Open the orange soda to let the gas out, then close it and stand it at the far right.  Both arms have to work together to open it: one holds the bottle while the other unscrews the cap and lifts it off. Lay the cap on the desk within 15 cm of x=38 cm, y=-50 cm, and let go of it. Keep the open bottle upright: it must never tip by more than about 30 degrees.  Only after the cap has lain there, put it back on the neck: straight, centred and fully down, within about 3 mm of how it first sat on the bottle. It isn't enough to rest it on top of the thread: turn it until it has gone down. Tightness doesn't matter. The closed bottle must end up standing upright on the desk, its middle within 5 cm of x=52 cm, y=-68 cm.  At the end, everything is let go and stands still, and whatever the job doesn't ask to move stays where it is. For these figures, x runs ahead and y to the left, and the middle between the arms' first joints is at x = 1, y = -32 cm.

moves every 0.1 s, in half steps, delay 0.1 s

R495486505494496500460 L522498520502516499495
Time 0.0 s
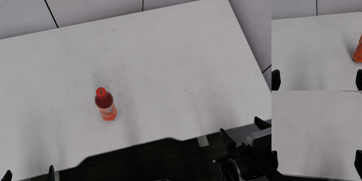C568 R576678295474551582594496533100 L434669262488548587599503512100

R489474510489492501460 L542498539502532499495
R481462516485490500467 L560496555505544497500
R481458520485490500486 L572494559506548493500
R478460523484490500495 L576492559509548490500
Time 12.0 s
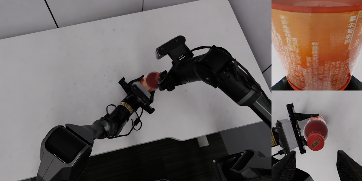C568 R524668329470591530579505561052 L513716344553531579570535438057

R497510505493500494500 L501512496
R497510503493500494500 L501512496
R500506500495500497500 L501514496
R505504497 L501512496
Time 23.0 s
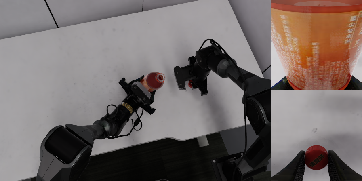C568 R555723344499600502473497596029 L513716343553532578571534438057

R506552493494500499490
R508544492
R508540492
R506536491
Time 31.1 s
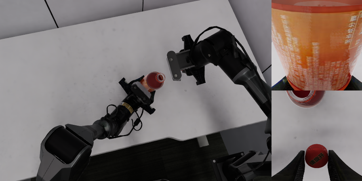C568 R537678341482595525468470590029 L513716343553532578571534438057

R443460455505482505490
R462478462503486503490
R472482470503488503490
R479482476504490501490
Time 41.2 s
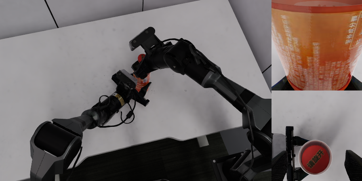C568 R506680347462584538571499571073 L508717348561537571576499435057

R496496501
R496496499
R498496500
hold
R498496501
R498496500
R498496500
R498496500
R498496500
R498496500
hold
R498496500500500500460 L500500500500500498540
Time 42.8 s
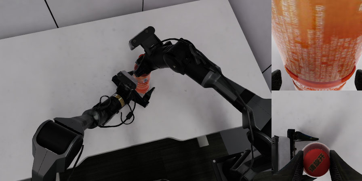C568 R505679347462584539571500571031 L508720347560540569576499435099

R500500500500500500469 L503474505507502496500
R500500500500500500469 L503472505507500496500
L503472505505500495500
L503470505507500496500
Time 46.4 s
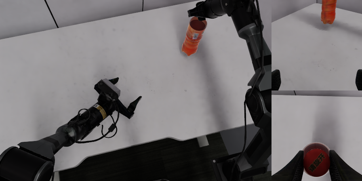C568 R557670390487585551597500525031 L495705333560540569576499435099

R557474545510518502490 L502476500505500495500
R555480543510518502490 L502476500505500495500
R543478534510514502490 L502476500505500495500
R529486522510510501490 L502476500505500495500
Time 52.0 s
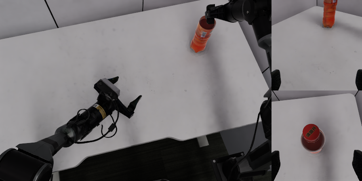C568 R569666383492582557599500513094 L495703333561538570576499435099

L502492500
L500494502
L501494502
L502494500
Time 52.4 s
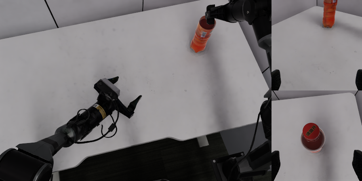C568 R569666383492582556599500513094 L495703333561538570576499435099

L502492500
L501494502
L501494502
L500494500
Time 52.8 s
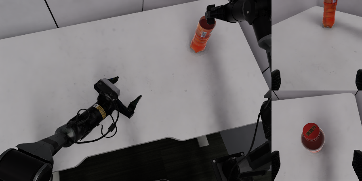C568 R569666383492582556599500514094 L495703333561538570576499435099

L500494502
L501494502
L502492500
L502494500
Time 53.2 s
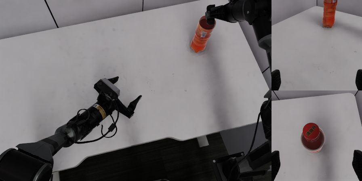C568 R570666383492582556599500514094 L495703333561538570576499435099

L501494502
L501494502
done
